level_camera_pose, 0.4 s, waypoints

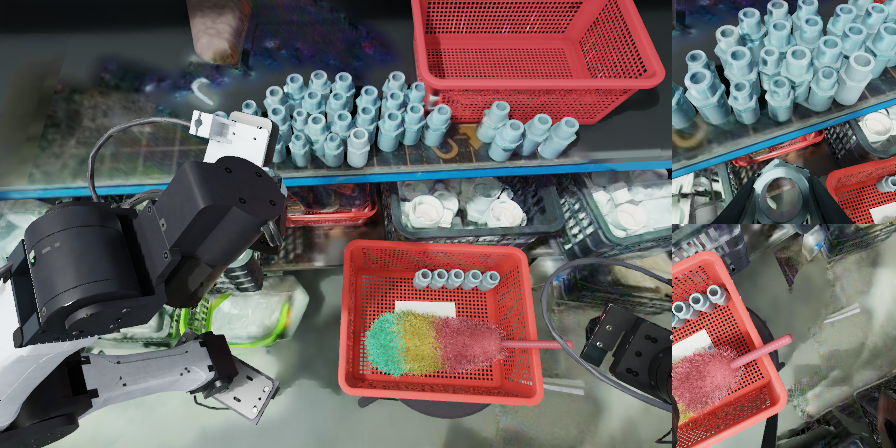R 356 498 70, 23 88 42, 88 0 -47, 98. L -84 409 243, 23 57 79, 96 -1 -27, 24. Camera 800, 0 91 42, 100 0 0
R589624268523588542588500453098 L479602311523557579596499473024

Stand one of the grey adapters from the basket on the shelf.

L436599324481558579597501522000
